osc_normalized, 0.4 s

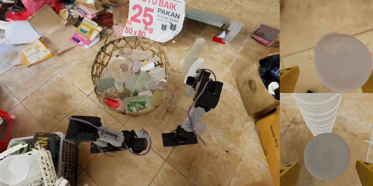R 398 -423 206, 65 -24 -72, -34 -94 0, 81. L 16 38 155, 22 -30 -93, -88 -48 -5, 82. Camera -168 29 1166, 47 -3 -88, -8 -100 -1

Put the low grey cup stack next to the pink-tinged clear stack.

[-0.173, 0.127, 0.287, 0.029, 0.064, 0.065, -0.74, 0.041, 0.103, 0.522, 0.023, 0.014, 0.069, -0.99]
